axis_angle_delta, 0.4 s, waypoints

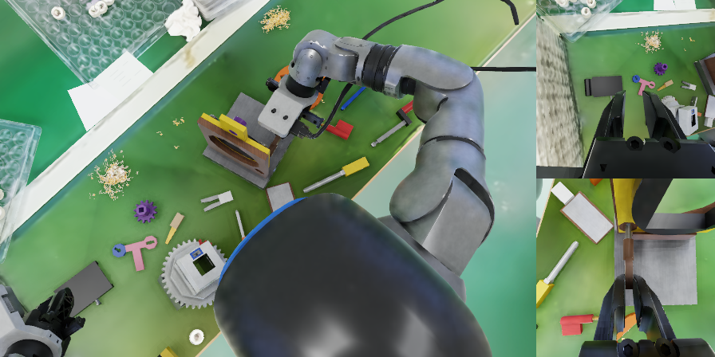R 232 -154 64, -14 50 -86, 96 27 0, 8. L 251 257 177, 48 -27 -83, -19 -96 20, 20. Camera 91 14 765, 14 -13 -98, -69 -72 0

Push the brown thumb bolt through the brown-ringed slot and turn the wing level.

right position: -0.4 1.2 0.0; rotation: 0.41 -0.73 0.54 0.2; gripper: 0.0
left position: 0.0 0.0 0.0; gripper: 2.0
